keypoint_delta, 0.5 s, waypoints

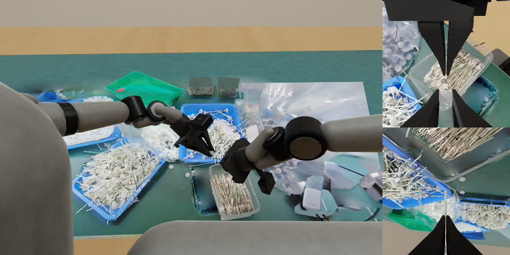R 96 466 309, -39 82 42, -59 13 -80, 1. L 55 446 335, 71 58 -40, -57 15 -81, 14. Base. Camera 621, 0 72 70, 100 0 0

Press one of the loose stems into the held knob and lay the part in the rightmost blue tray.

R498498500493498497498497504 L509508492502498501497499493 B500500500
